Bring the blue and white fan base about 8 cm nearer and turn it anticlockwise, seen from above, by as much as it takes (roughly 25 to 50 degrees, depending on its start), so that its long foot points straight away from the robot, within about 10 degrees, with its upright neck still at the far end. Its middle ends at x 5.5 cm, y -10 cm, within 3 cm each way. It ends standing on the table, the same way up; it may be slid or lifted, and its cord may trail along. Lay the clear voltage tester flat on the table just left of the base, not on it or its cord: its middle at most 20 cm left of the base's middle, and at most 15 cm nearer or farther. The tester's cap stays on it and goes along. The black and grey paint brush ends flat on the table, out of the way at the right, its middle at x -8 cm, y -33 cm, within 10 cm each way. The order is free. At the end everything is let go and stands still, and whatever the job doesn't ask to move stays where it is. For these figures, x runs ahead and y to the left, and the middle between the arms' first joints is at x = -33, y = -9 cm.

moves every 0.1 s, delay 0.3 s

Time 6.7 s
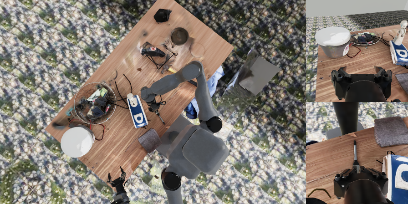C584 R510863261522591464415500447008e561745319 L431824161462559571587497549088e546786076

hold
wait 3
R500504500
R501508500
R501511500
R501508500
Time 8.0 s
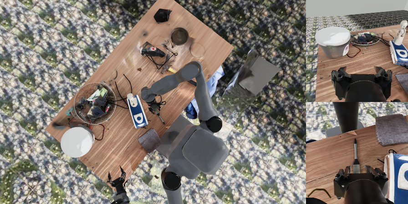C584 R510866261522591465415500447044e560746320 L431824161462559571587497549088e546786076

R501506499
R501505498
R501505499
R501506499
R500506500
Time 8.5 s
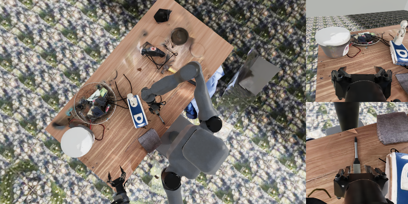C584 R510869261522591465415500447044e559748320 L431824161462559571587497549088e546786076

R501506499
R501506499
R501505499
R500505499
R500506500
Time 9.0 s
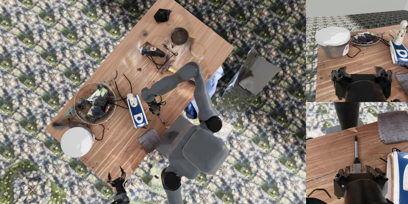C584 R511871261522591465415500447044e558749320 L431824161462559571587497549088e546786076

R501505500
R501503499
R501503499
R501503499
R501503499
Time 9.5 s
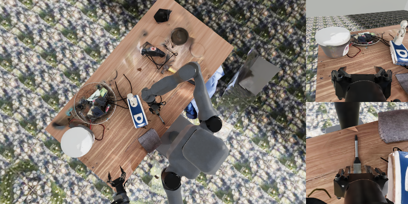C584 R511873261522591465416500447044e558750320 L431824161462559571587497549088e546786076

R501503499
R501503499
R501503499
R501503499
R501503499499499500460
R501503499499499500460
R500503500500500500468
R500503500500500500478
R500503500500500500478
R500503500500500500478
R499494501
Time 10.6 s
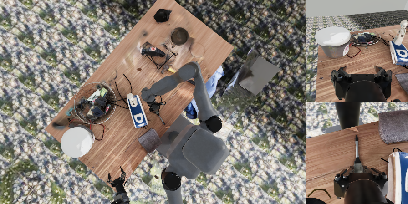C584 R511873261522591464416499446023e558750320 L431824161462559571587497549088e546786076

R498486502
R497474504
R496467504
R497479503
R498493501
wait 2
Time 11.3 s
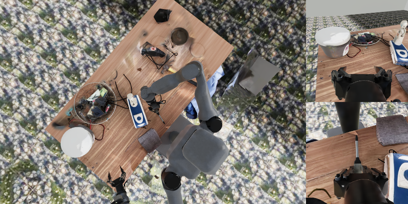C584 R510864263522591465416500446023e561746320 L431824161462559571587497549088e546786076

hold
R505499503500502500490 L501500506
R509499507500504500490 L502500512
R511500510500505500490 L504499516500501500500e494481496
R510500509500505500490 L504499516499502499500e493474495
R510499509500505500490 L505502513
R510499509500504500490 L504500514
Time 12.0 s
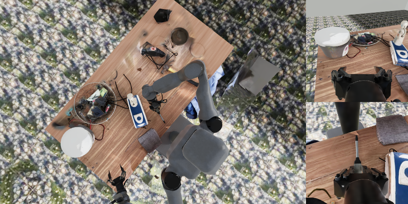C584 R512863264521591464414500448023e564745320 L431824163462560571587497550088e546787076

R510500509500504500490 L504499515e493480497
R510500509500505500490 L504499516e491475497
R510499509500505500490 L505502514498502499500
R510499509500505500490 L505501515
R510500509500505501490 L504500515e490484498
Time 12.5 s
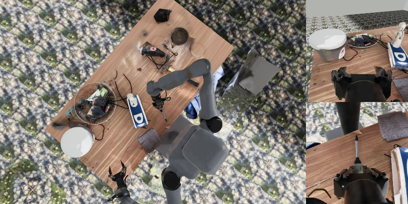C584 R518863269519591462410500457023e574745323 L433823171463560571587497549088e542777075

R508500508500504501490 L503499513e491480499
R508499507500504500490 L504501512498501500500
R509499508500504500490 L504500513
R511500510500504500490 L505499515499502499500
R511500510500505500490 L504499515e488492499
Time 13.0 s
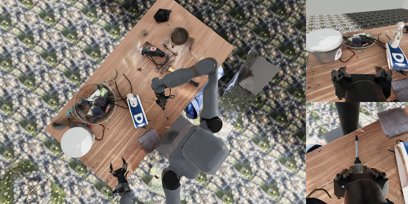C584 R523863274515591460407500464023e584745325 L434823178464561570588497548088e537770074

R510500509501505500490 L503499516e488491499
R510499509501504500490 L505501515
R509499507500503500490 L504499512
R509500508500504500490 L504499512499501500500
R510500509500504500490 L503499514
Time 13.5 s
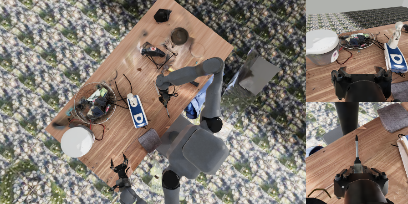C584 R528863278511591460404500472023e593746325 L436823185465562570588497546088e532768073

R510499509500505500490 L505499516499502500500
R510499509500505500490 L505499516e485494500
R511500510500505500490 L504498516e485493501
R511500510500505500490 L505500515499501500500
R508499507500503500490 L504500512
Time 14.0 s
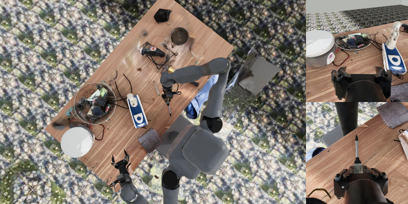C584 R533863283508591459402500480023e602747325 L438823191467564570589497545088e527768073

R507500507500503500490 L504500512499501499500
R509502508500504500490 L504500513
R511503509500505500490 L504498515500502500500
R510502509500505500490 L505499515
R510502509500505500490 L504499515499501500500
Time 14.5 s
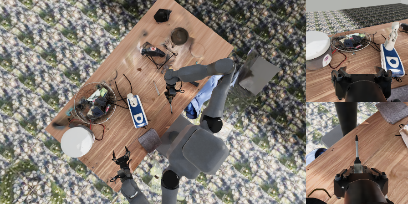C584 R538863287505591458401500487023e611750324 L439823198468565569589497545088e520767074

R510503510501505500490 L506499515
R507502508501503500490 L504498513
R504504504500502500490 L504499512
R503507503 L504500513499501500500e483497504
R504509504 L506500515e480497505
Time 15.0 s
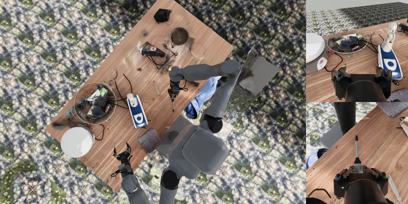C584 R543865291502591458400500496023e620753322 L441823205469566569590497543088e512768075

R504510504500502500490 L506501515499502500500
R503510503 L506501515
R503510503500502500490 L505500514499501499500
R503507503 L505500511
R502505501 L504499512499501500500
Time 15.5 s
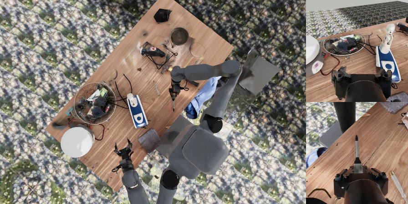C584 R545868293501591458400500498023e622755321 L443823212470566568591498542088e504768077

R500504500 L505499514
R500504501 L505499515499502500500
R500504501 L506499515
R500504501 L504499514
R500504500 L505499515499501500500
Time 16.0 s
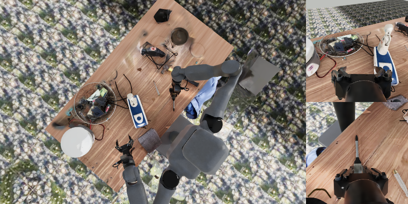C584 R546871293500591458400500500023e622756321 L445824217471568567591497542088e496768079

R500503500 L504499512
R501502500500500500514 L504499512
R500501501500500500514 L504499513499501500500
R500501501500500500511 L506499515
L505499515
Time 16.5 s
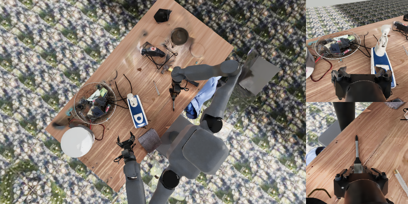C584 R546872294500591458400500500023e621756322 L448824225472569567591498540088e485769084

L505499515500501500500
L506499515
L503499511499501500500
L503499511
L503499513
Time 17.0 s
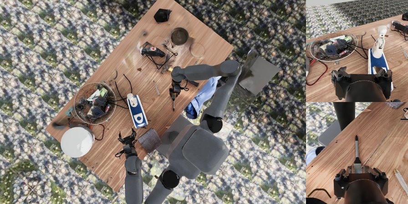C584 R546873294500591458400500500035e621756322 L451824232474570566592498539088e476770090

L505499515499501500500
L505500515
L504499515
L505499514499501500500
L504499511e488491513
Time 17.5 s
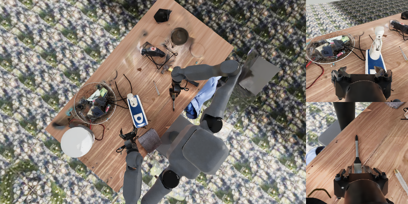C584 R546873294500591458400500500035e621756322 L453825238475572565592498538088e467770097

R500497501 L503499512e489489513
R500495502 L504501512499501500500
R499493502 L506502513
R499493502 L505501514
R499493503 L505501514499501499500
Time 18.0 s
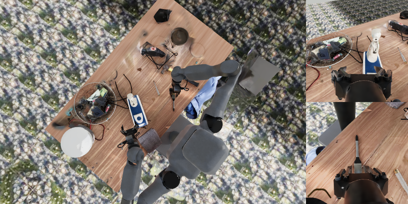C584 R546872294501591458400500500035e621756322 L455825244476573564593498537088e460768106

R499493503 L505501513
R498494502 L502500510e491488516
R498492503 L504500511499501500500e491485517
R499490504 L505501512
R498488505 L505501514498500500500
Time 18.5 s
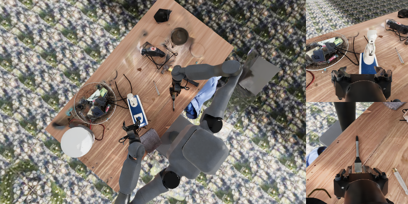C584 R546870295501591458400501500035e623756321 L458825251477574564593498536088e454767115

R498488505 L505502513
R498489505 L504500513499501500500
R498490504 L504501511e495486516
R498491504 L504500511e496484516
R498494503 L502501506
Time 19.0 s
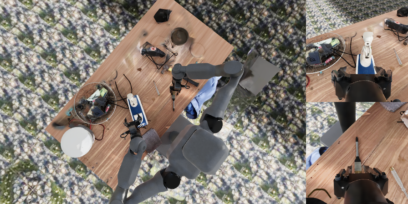C584 R546865297501591458400501500035e625756320 L461826257478575562594498535088e449762124

R499494503 L502501506499501500500
R499493502 L502501507
R498493503e499492499 L503500507
R499494503e498491499 L502500506e499487511
R499495503 L502500506499500500500e499485511
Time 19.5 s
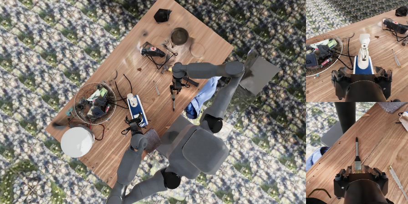C584 R546862298501591458400501500035e626755320 L463826261479576562594499533088e447758131

R499495502 L501501505
R500495502 L501500505
R499495502 L501501504
R499496501 L501501504
R499496501 L502501504e500490508
